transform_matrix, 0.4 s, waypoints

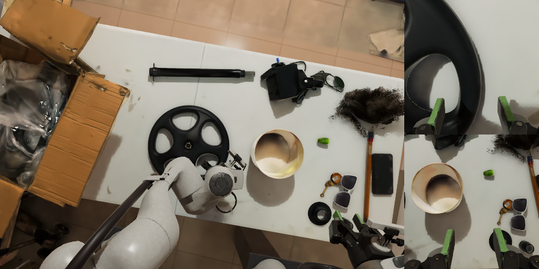R 355 -353 417, 51 1 -86, 2 -100 0, 50. L 373 0 56, -1 0 -100, -57 -82 0, 66. Camera 468 72 1194, 4 1 -100, 19 -98 0
right matrix: 0.860 0.022 0.510 0.355 0.020 -1.000 0.010 -0.353 0.510 0.002 -0.860 0.417; gripper: 0.050
left matrix: 0.820 -0.572 -0.005 0.373 -0.572 -0.820 0.004 0.000 -0.007 -0.001 -1.000 0.056; gripper: 0.066

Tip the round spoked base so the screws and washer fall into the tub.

right matrix: 0.860 0.023 0.510 0.355 0.020 -1.000 0.010 -0.353 0.510 0.002 -0.860 0.418
left matrix: 0.820 -0.573 -0.002 0.376 -0.573 -0.820 0.003 -0.002 -0.003 -0.001 -1.000 0.018
